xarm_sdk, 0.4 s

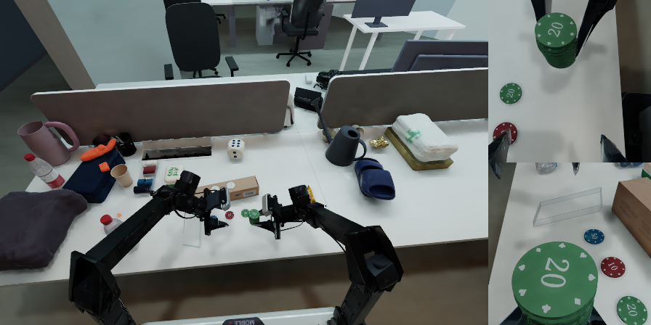R 342 -79 116, 10 91 -40, 99 -11 -1, 39. L 335 35 169, 3 -72 -70, -100 -6 1, 63. Camera -41 -13 867, 67 -4 -75, -7 -100 -1
right.set_servo_cartesian([342.1, -78.9, 116.1, -178.1, -66.2, 81.8])
right.set_gripper_position(375)
left.set_servo_cartesian([335.2, 35.1, 169.2, 179.1, -45.7, -86.1])
left.set_gripper_position(605)

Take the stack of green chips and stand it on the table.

right.set_servo_cartesian([366.7, -185.1, 99.8, -178.8, -66.6, 59.7])
right.set_gripper_position(238)
left.set_servo_cartesian([326.7, 89.9, 201.8, 179.1, -46.3, -81.1])
left.set_gripper_position(679)
